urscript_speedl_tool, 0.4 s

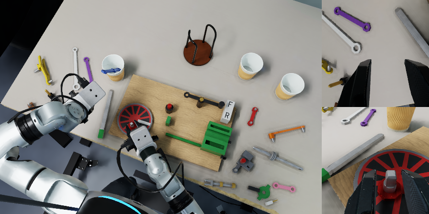R -89 887 250, -48 27 84, 87 0 50, 24. L -218 824 308, 6 82 57, 65 40 -64, 34. Camera 944, 0 94 33, 100 0 0

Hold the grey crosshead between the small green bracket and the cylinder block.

speedl(in_tool([0.002, 0.003, -0.041, 0.00, 0.00, 0.00]), a=5) # right
rq_move(177) # right
speedl(in_tool([0.000, 0.000, 0.000, 0.00, 0.00, 0.00]), a=5) # left
rq_move(146) # left
